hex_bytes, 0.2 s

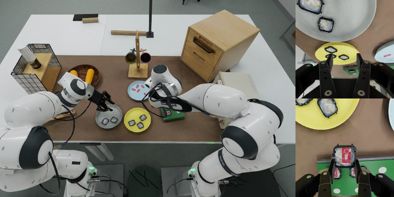R 80 930 543, 4 100 -2, -10 2 99, 37. L -220 927 521, 64 77 -8, 13 -1 99, 49. Camera 1037, 1 85 53, 100 -2 0

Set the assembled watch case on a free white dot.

6F07DC8177F58037EFFFE8507AF80A85A7FA85B72B
